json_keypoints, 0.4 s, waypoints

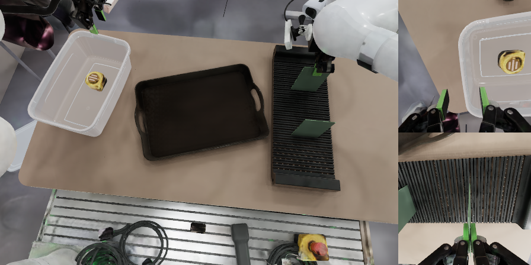R 625 -290 271, -5 -11 -99, 100 -1 -5, 2. L 716 371 288, 0 0 -100, -98 19 0, 51. Camera 162 -2 889, 36 4 -93, 11 -99 -1
{"right": {"points": [631.3, -276.7, 389.7, 614.4, -290.2, 271.1, 636.4, -290.5, 270.1]}, "left": {"points": [715.7, 371.3, 408.1, 680.8, 377.7, 288.1, 750.5, 364.5, 288.1]}}

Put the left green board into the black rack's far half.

{"right": {"points": [634.3, -277.0, 378.9, 618.9, -290.5, 260.3, 638.9, -290.7, 259.4]}, "left": {"points": [716.0, 371.2, 408.3, 681.2, 377.5, 288.3, 750.7, 364.3, 288.3]}}
